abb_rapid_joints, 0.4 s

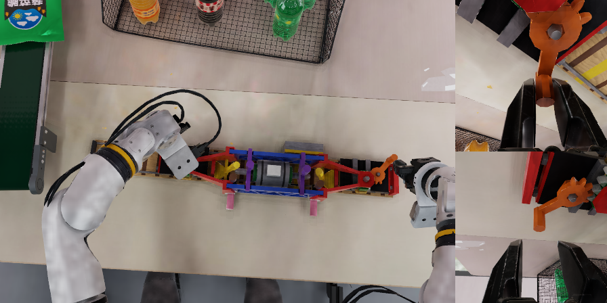R joints -103 -86 122 30 -86 -38 -29, 327 -360 104, 50 5 -87, -10 99 0, 29. L joints -101 34 -115 34 -9 -11 -59, 375 115 55, 18 14 -97, -62 78 0, 13. Camera 139 -29 850, 26 1 -97, 3 -100 0
T_ROB_R: MoveAbsJ [-103.4,-86.3,121.8,29.6,-85.6,-38.4,-29.2], vmax, fine, tool0;
T_ROB_R: g_MoveTo 28.7;
T_ROB_L: MoveAbsJ [-101.2,34.4,-115.5,34.2,-9.5,-11.3,-59.3], vmax, fine, tool0;
T_ROB_L: g_MoveTo 13.0;

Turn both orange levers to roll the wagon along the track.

T_ROB_R: g_MoveTo 29.1;
T_ROB_L: MoveAbsJ [-101.2,34.8,-115.6,33.4,-9.5,-10.8,-59.3], vmax, fine, tool0;
T_ROB_L: g_MoveTo 29.2;
